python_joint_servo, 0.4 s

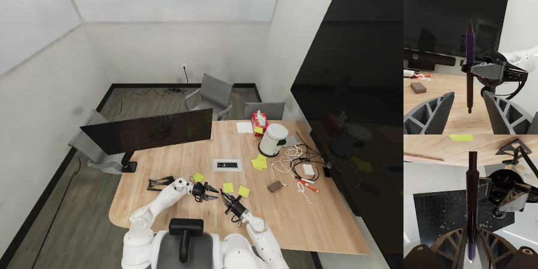R joints -139 -38 103 -120 -134 22 -31, 329 -171 213, 68 74 2, -74 68 1, 9. L joints 57 -67 -33 -74 -48 -4 -65, 336 -133 174, -23 -97 10, -95 24 17, 36. Camera -68 -68 1246, 65 4 -76, 6 -100 -1
right.servo_j([-2.420, -0.665, 1.793, -2.089, -2.339, 0.377, -0.543])
right.gripper.move(0.009)
left.servo_j([1.002, -1.172, -0.583, -1.292, -0.840, -0.075, -1.129])
left.gripper.move(0.036)

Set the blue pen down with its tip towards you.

right.gripper.move(0.000)
left.servo_j([1.004, -1.218, -0.567, -1.304, -0.822, -0.065, -1.075])
